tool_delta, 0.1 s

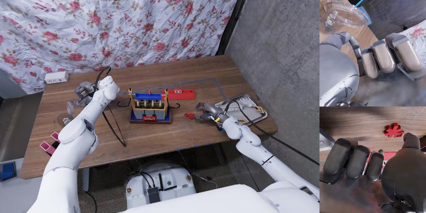R 227 824 510, -50 85 17, -33 0 -95, 56, tips -51 -123 239, -52 -191 244, -20 -140 138, -1 -142 133, 16 -150 128. L -479 764 533, -74 27 -62, -64 0 77, 0, tips -75 157 207, -76 168 212, -43 153 124, -25 150 119, -9 162 112. Camera 878, 0 83 57, 100 0 0

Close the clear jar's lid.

R500500500500500500502t500500500i500501500m500500500r500500500 L502501500500500500500t500500500i500500500
